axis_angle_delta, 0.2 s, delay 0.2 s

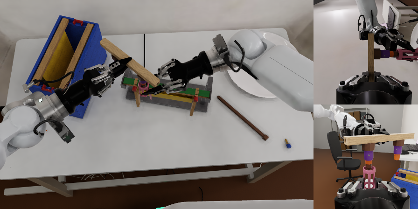R 481 53 344, -28 93 -24, 96 29 0, 25. L 511 88 438, 58 -81 0, 0 0 -100, 14. Camera 108 26 1081, 40 -1 -91, -2 -100 0

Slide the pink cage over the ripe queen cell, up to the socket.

right position: -0.1 0.0 1.3; rotation: -0.27 0.37 0.89 0.1; gripper: 0.0
left position: 0.0 0.0 0.0; rotation: -0.02 0.11 -0.99 0.1; gripper: 0.0
